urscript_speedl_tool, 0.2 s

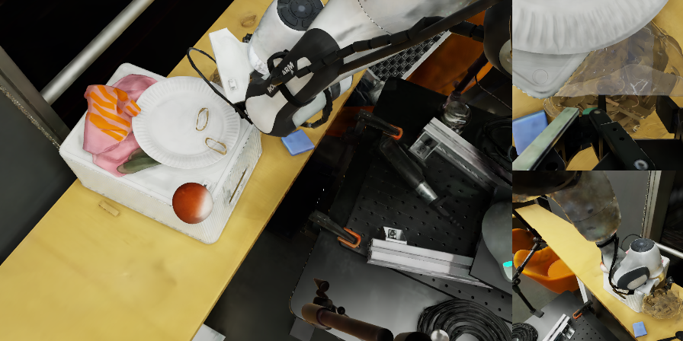R -11 762 560, -22 92 32, -28 -37 89, 52. Camera 945, 0 91 41, 100 0 0

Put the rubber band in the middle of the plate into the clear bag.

speedl(in_tool([0.000, 0.000, -0.128, 0.00, 0.00, 0.00]), a=5)
rq_move(104)
